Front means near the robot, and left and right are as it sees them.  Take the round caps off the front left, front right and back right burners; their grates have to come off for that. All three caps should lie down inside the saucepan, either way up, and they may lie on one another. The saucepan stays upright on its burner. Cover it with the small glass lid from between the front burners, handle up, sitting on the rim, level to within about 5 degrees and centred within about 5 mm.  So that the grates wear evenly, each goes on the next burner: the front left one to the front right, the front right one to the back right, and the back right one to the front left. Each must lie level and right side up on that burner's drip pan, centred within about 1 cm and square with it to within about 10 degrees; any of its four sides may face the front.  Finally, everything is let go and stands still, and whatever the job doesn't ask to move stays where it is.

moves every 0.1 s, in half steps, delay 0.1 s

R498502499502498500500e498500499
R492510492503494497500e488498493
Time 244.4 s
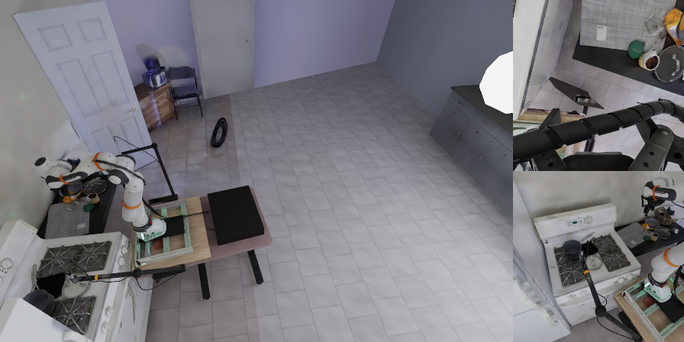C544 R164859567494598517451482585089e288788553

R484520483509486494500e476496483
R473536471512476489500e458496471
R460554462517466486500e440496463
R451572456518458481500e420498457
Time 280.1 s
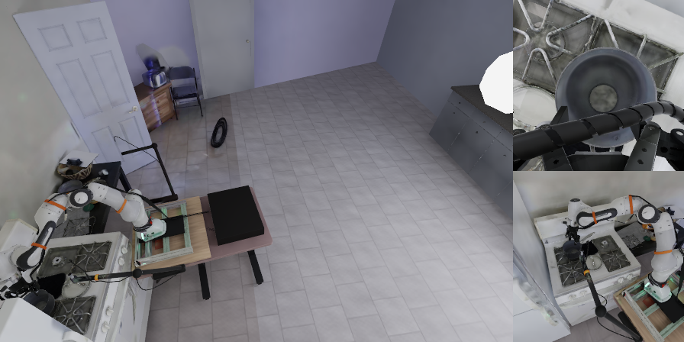C544 R179895402510598481413499450075e222816524

R563518685497498497506
R567520684
R566518680498498500507
R563516676
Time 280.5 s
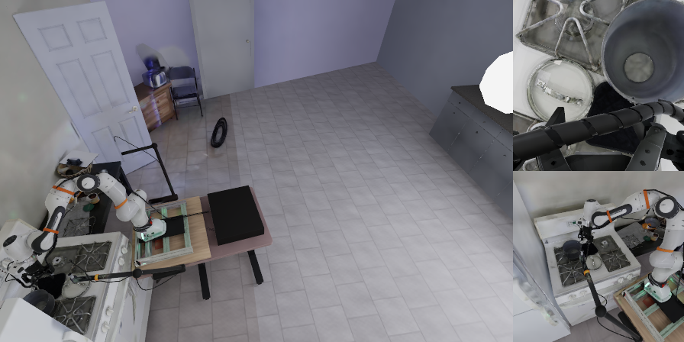C544 R188899432514597479413502451084e233803547

R558522669499498504506
R554526662497496505500
R552536646493496504500
R547536633489496505500
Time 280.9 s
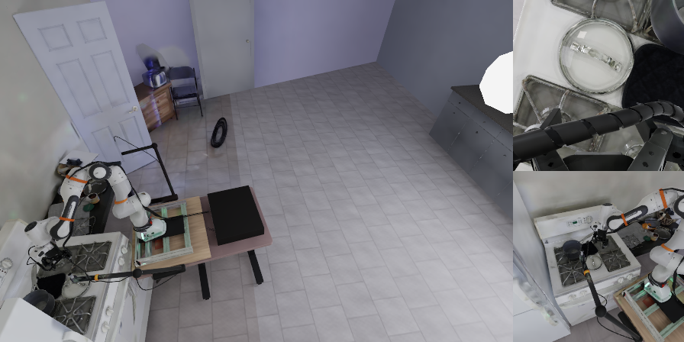C544 R196906457515598483412505453088e244797562

R543540617487494505500
R541540606483492506500
R534536585481492506500
R526532570481492506500
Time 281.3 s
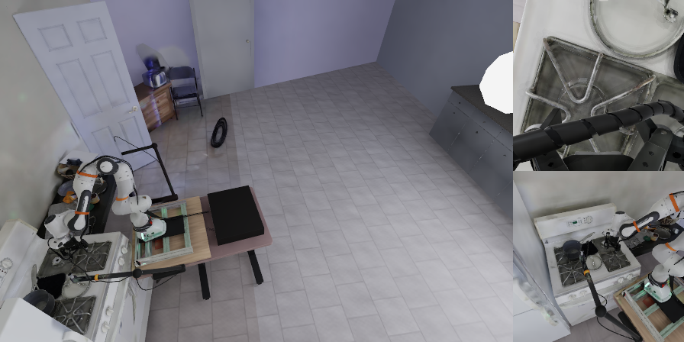C544 R204920480516598485412507454088e251798575

R515522538481492508500
R501516512484492510500
R487506489484492512500
R476500477486492511500
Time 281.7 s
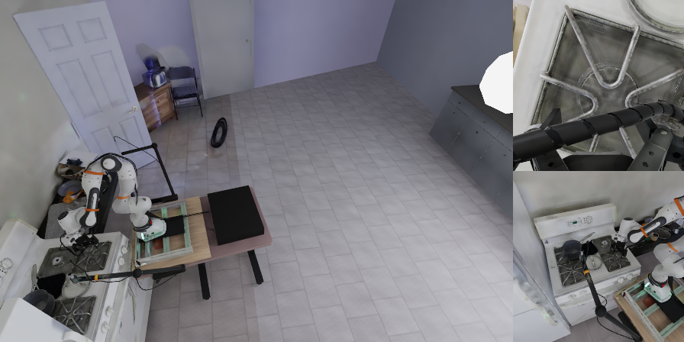C544 R211929488517597481412506454088e254800582

R469492472488492511500
R465490471491492512500
R461484472493492512500
R461480472493492512500
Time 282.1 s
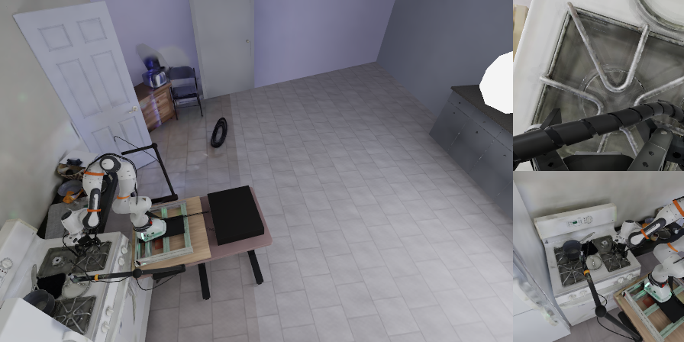C544 R212931488517597480412506454088e253800581

R462478476494492512500
R462478476494492512500
R462478476494492512500
R462478476494492512500
R464480479496492509500
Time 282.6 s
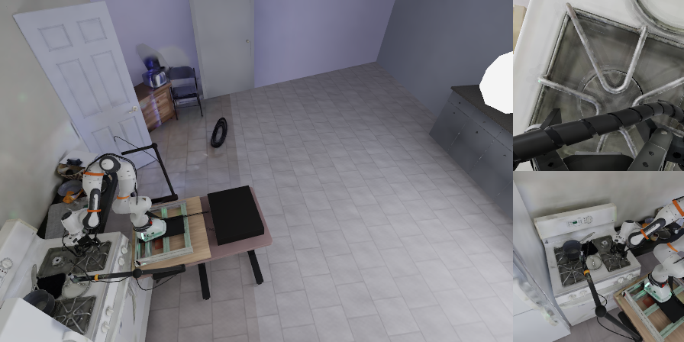C544 R211930486515597479412503452088e253800581

R472482486497494507500
R482488492
R493494497
hold
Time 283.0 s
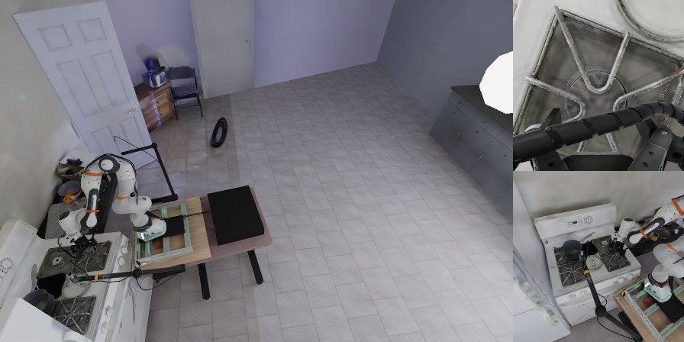C544 R207928484512597478413500450088e252799580

R505500503
R505500503
R505500503
R505500503
R505500503
R505500503
R505500503
R504500501
hold
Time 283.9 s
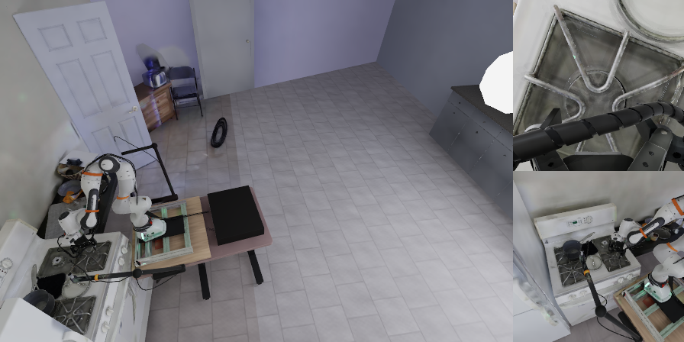C544 R207929485513597479414500450088e252800580

hold
R503510497
R505522495
R506530490
R503534487
R499530488
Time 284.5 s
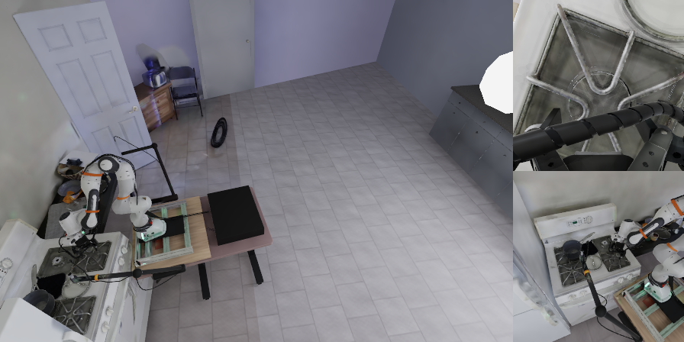C544 R209931484515596478413502450088e251800579

R493526489
R492518492
R490512494
R490508494
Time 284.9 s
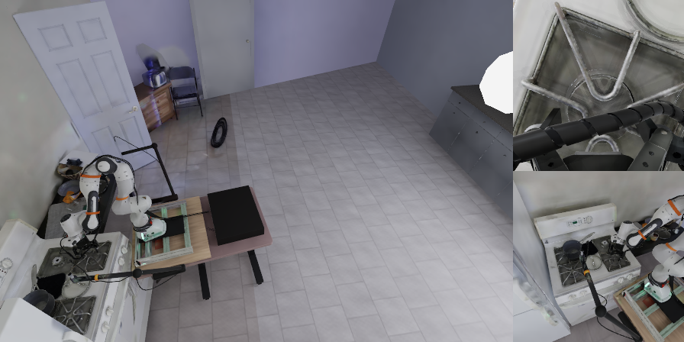C544 R209933484515597479414502450088e249799577

R490506494
R490506494
R490506494
R493506496499500504468
